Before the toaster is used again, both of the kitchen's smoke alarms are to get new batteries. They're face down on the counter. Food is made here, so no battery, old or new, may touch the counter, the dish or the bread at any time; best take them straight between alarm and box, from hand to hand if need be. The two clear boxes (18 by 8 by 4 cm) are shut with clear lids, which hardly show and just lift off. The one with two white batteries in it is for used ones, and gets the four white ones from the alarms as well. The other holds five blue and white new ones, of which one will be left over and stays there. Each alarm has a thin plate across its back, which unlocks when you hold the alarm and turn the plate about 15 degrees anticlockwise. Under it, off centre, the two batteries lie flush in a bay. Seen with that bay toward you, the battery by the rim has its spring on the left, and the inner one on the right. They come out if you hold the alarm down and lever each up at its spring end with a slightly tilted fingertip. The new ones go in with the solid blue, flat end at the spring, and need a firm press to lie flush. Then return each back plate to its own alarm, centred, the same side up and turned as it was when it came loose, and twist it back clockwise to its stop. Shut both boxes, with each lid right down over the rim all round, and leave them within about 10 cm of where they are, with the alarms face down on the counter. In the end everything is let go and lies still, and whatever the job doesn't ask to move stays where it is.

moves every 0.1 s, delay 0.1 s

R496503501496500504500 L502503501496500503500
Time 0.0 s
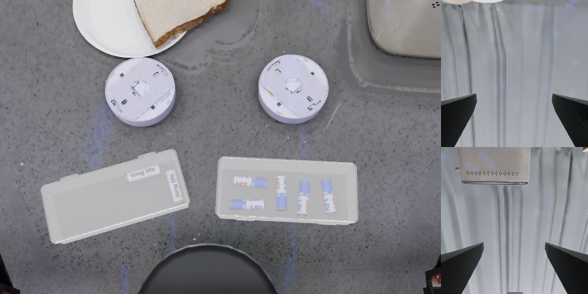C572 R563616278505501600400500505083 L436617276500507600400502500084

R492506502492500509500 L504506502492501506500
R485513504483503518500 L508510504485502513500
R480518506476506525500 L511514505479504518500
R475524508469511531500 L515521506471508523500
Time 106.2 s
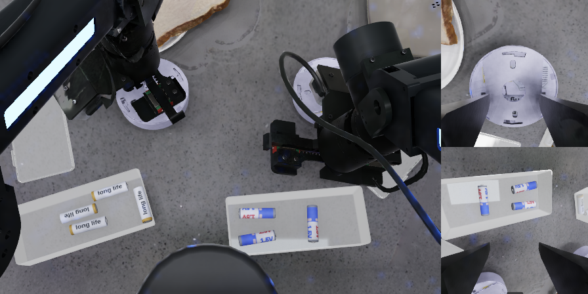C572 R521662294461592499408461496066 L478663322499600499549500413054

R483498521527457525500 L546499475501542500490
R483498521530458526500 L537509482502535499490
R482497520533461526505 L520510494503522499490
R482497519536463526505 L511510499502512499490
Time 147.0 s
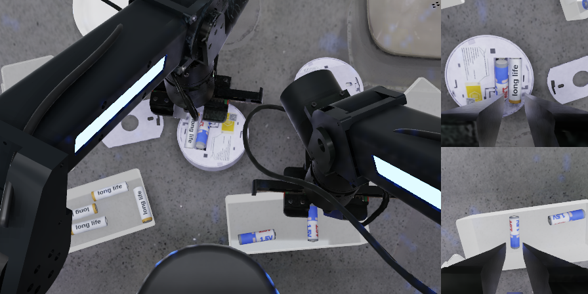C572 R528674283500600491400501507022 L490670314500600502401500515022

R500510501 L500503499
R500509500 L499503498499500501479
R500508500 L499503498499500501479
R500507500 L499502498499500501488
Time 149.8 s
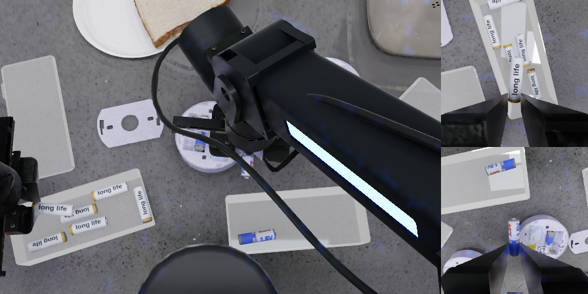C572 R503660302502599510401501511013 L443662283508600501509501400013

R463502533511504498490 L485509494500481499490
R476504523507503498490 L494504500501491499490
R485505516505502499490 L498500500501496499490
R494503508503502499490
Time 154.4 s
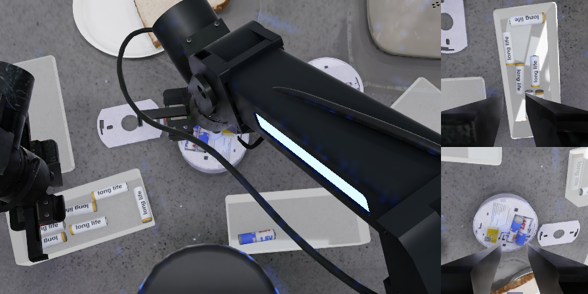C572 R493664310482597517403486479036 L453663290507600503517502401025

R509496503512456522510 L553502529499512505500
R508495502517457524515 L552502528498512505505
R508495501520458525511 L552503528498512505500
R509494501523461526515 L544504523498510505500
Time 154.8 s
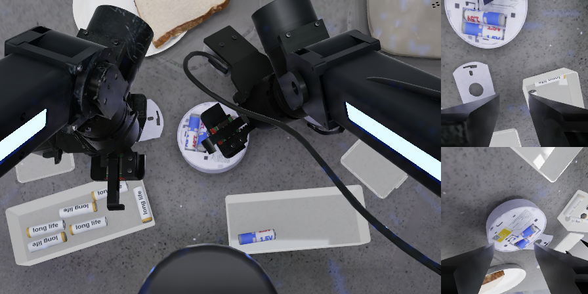C572 R500665310449586509433467433056 L476663303504600503499503400031

R509494500526463527510 L537505519498509505500
R509497497528466527514 L523506512498506504500
R509498497530468528510 L515508506498505504500
R498501498527475524510 L505507502498502503500
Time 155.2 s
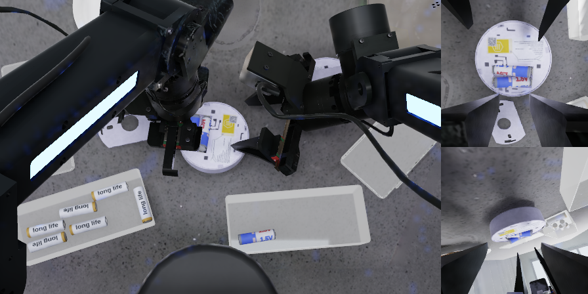C572 R505666310422562503478477405074 L490663311501600502488502401032

R487504498523482520506 L500505500
R480502499515489513500 L498504499
R479501498507495508500 L498505499
R487498499502498504500 L498505499
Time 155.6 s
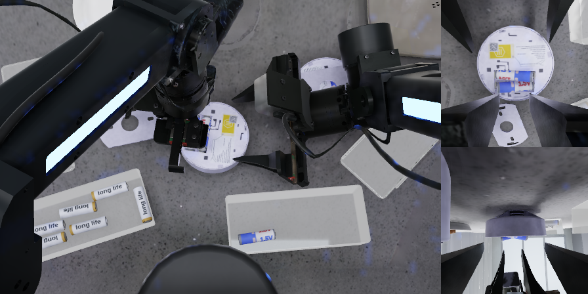C572 R502669310411545499500498400082 L491664311501600501487501401032

R494498500500499503500 L498505499
R498498500 L498504499
R499497499 L499502499
R499497499
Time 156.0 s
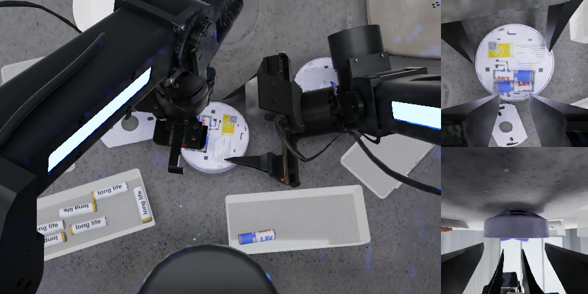C572 R500669310410545499501500400082 L491665311500600500487500401032

R499497499
R499498499
hold
hold
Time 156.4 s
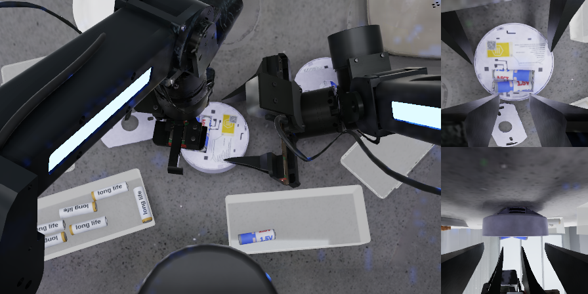C572 R499668309410543498502499400082 L491665311499600500487500401032

hold
hold
R498504500500501500500
R495509499500502500500
R496507499 L502501500500501500500
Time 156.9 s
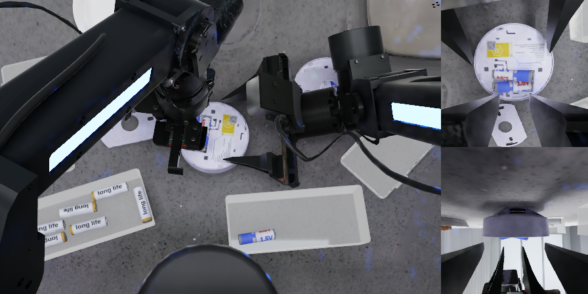C572 R499669309409542499501499400082 L491665311499600500487500401032

R497503500 L504502500500502500500
R501507501500501497500 L503506500
R504513500498500495500 L502508501
R505515501498500494500 L500510502
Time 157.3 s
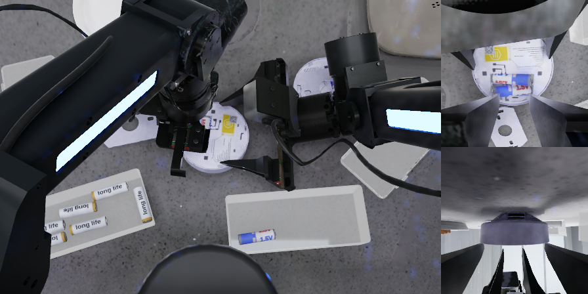C572 R498671309409542499500498400082 L492667311499600500485500401032

R506517500498501492500 L500511501
R506516499499502492500 L500511501
R506516499499502492500 L500512501
R506516499499502492500 L499512500
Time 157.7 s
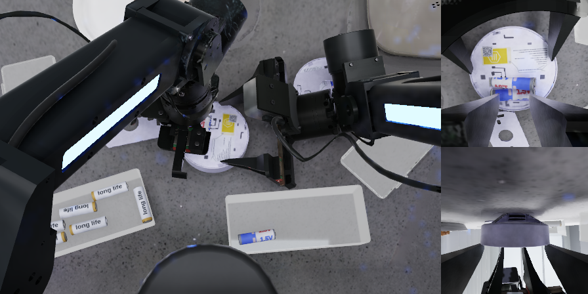C572 R498671309409541498501497400082 L492669311499600501485500401032

R506516499499502492500 L499512499
R506516500498502492500 L499508499
R506516500498502492500 L499508499
R506515499499503492500 L499507499
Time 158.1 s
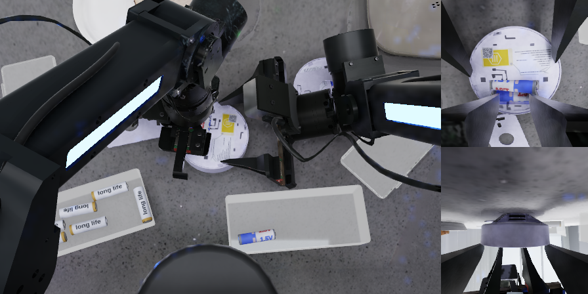C572 R498671309409542497502498400082 L492671311499600501485501401032

R506515500499503493500 L499507499
R505515500498503492500 L499499499
R505515500498503492500 L499490499
R505515500498503492500 L499488499
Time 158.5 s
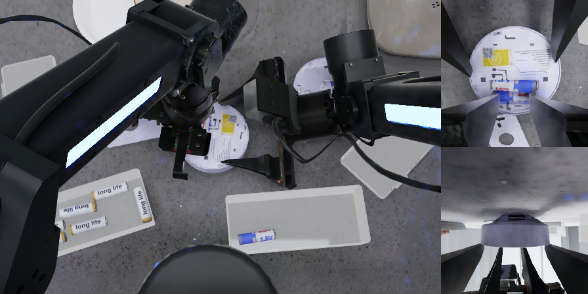C572 R498671309409541497502499400082 L492670311499600501485501401032

R505515500498503492500 L499487499
R505515500498503492500 L507489500
R505515500498502492500 L515492501
R505515500498502492500 L513496500
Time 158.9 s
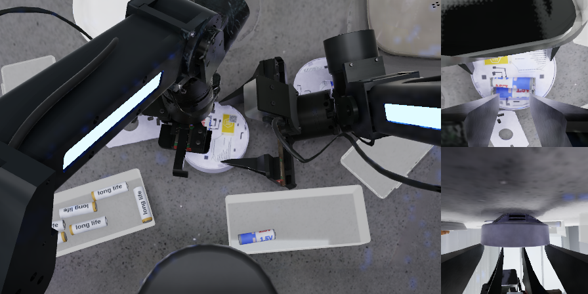C572 R498671309409541497502498400082 L493667311499600500485500401032

R505515500499502492500 L505500498
R505515500499503493500 L498505499
R505515500499503493500 L498509501
R505515500499503492500 L499512501
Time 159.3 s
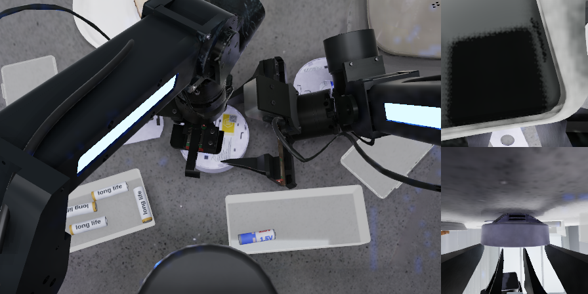C572 R498671309409541497502498400082 L496668311499600500484500401032

R505515500498503492500 L500512501
R505515500498503492500 L499513501
R505515500498503492500 L499514500
R505515500498503492500 L499510500
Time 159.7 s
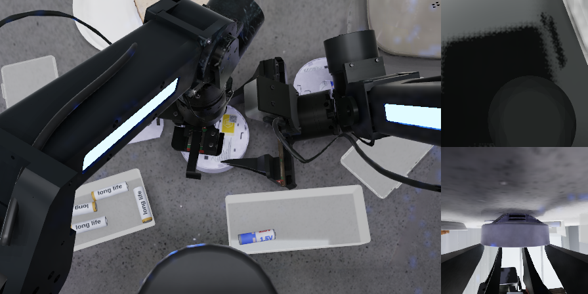C572 R498671309409541498502499400082 L496670311499600501485501401033

R505515500498503492500 L499507499
R505515500498503492500 L499507499
R505514500498502492500 L499508499
R505514500498503492500 L499501499
R505515500498503492500 L499493499
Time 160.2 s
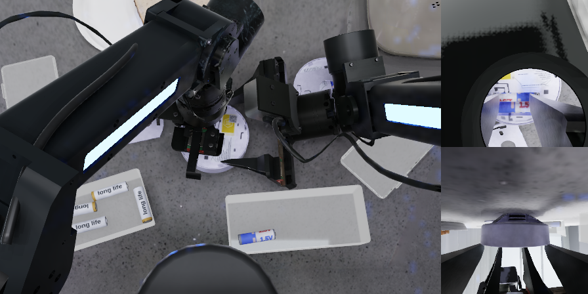C572 R498671309409541497502498400082 L496671311499600501485501401033

R505515500499503492500 L498487499
R505514500499502492500 L498482499
R505514500498502492500 L494484502501498500507
R505515500498502492500 L488489504501496499507
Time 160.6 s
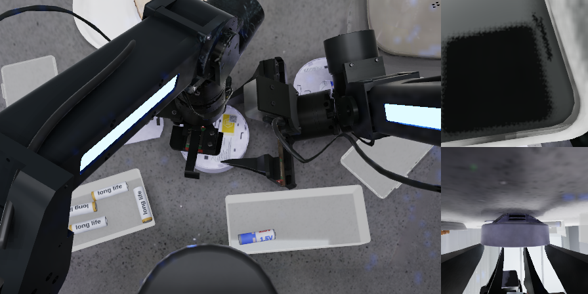C572 R498671309409541497502498400082 L495668311499600500485500401034

R505515500499502493500 L473495508500491500515
R505514500499502493500 L462496511500487500512
R505514500499502493500 L451499514501483499522
R505515500499502493500 L445503516502482499516
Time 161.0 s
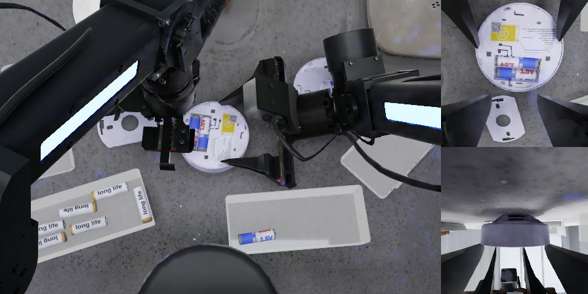C572 R498671309409542497502498400082 L484667313498600499497499400054

R505514500499502493500 L456514514502485499515
R505514500500502493500 L469523511501489499508
R505514500500502493500 L485522507501494499506
R505514500499502493500 L493518503500497499500
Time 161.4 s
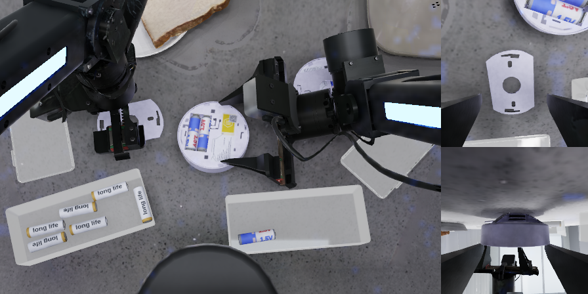C572 R498671309409542497502498400082 L467673318498600500515500401072

R505514500499502493500 L498508503
R505514500499502493500 L500502502
R505515500499502493500
R505514500499502493500
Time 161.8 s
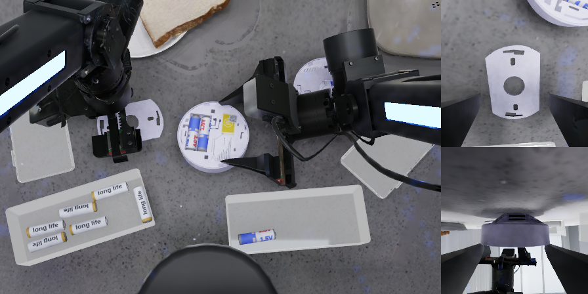C572 R498671309409542497502498400082 L466677318498600500516500401074

R505514500499503493500
R505514500500502493500
R505514500499502493500
R505514500499502492500
R505514500499502492500
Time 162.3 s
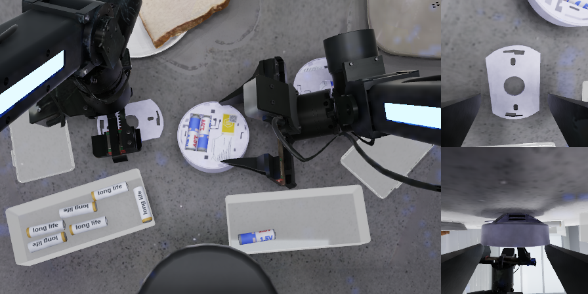C572 R498671309409542497502498400082 L466677318499600500517500401074

R505515500499502493500
R505515500499502493500
R505514500499502493500
R505514500499502493500
R505514500499502493500 L500505500
R505514500499502493500 L500510500
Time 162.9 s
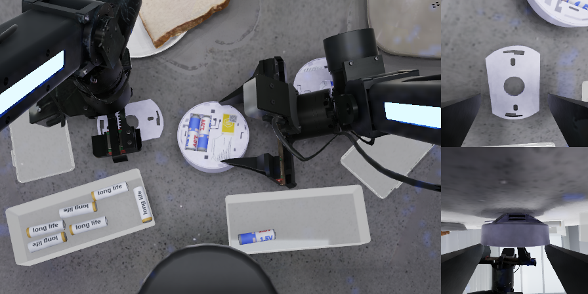C572 R498671309409542497502498400082 L466677318499600500517500401074

R505514500499502493500 L500512500
R505514500500502493500 L500512500
R505514500500502493500 L500507500
R505515500499503493500 L500503500
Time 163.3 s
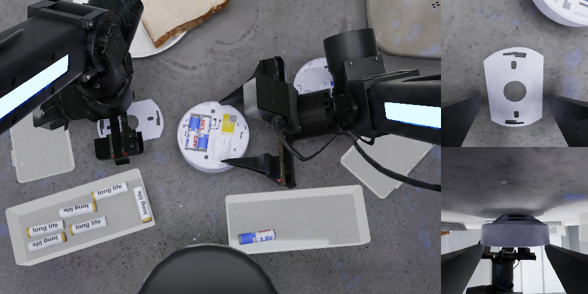C572 R498671309409542497502498400082 L466680319499600500517500401074

R505514500499502493500 L500503499
R505514500499502492500 L500503499
R505514500499502492500 L500502500500501500471
R506515500499503492500 L500502500500501500471
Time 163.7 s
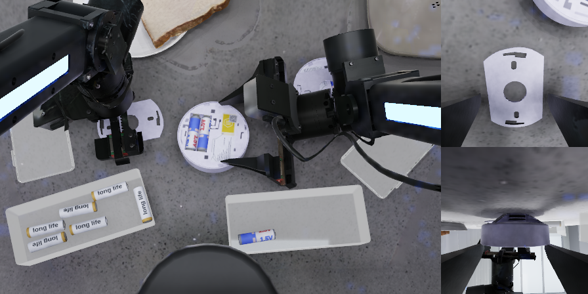C572 R498671309409541497502498400082 L466680319499600500517501401068

R505515500499503492500 L500502498500501500484
R505515500499502492500 L499503498500501500492
R505514500499502492500 L499503498499501500492
R505514500499502492500 L499502498499500500492
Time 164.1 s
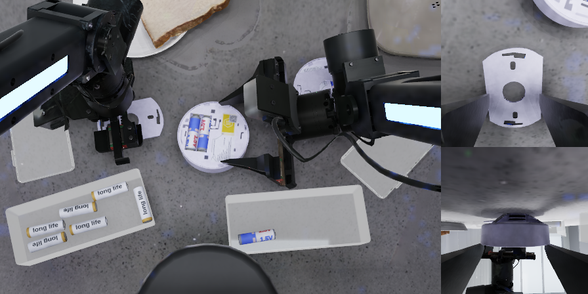C572 R498671309409541497502498400082 L466680319499600501516501401054

R505515500499503492500 L499502498
R505515500499503493500 L499502499
R505514500499503492500 L499496499
R505514500499502492500 L499489499
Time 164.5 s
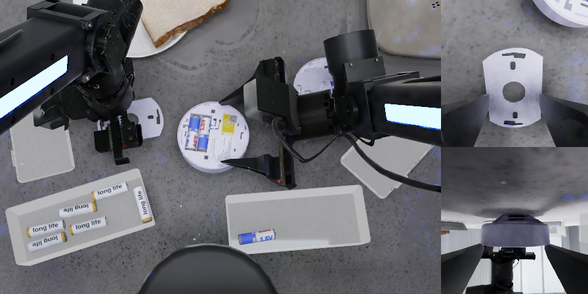C572 R498671309409541498502498400082 L466680319500600501516501401054

R505515500498502492500 L499484498
R505515500499502492500 L500479500
R505514500499502493500 L503476503
R506514500499502493500 L504477504
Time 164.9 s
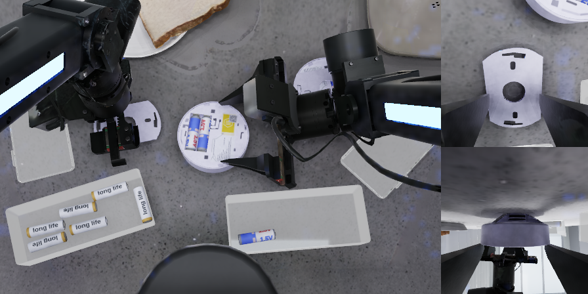C572 R498671309409542497502498400082 L466677317499600498516498401054

R505514500499502493500 L508470501
R505514500499502493500 L512463499
R505514500499502493500 L526463493502501500490
R505514500499502493500 L537470487502502500490
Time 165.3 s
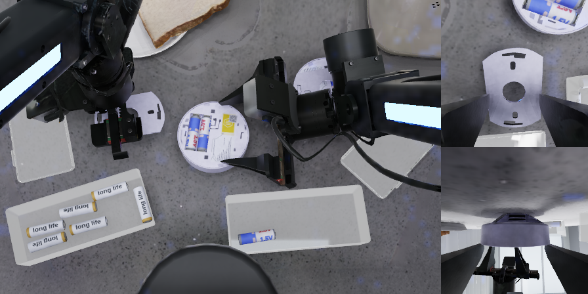C572 R498671309409542497502498400082 L468670317499600499516499401054

R505514500499502493500 L539486485
R505514500499502493500 L534497488501501500490
R505514500499502493500 L519503495
R505514500499502493500 L511505499
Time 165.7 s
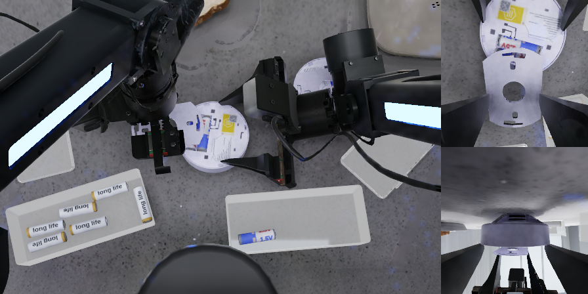C572 R498671309409542497502498400082 L482665311499600499512499401054

R505514500499502493500 L512502501
R505514500500502493500 L517499502
R505514500500502493500 L523497503
R505514500499502493500 L526496502
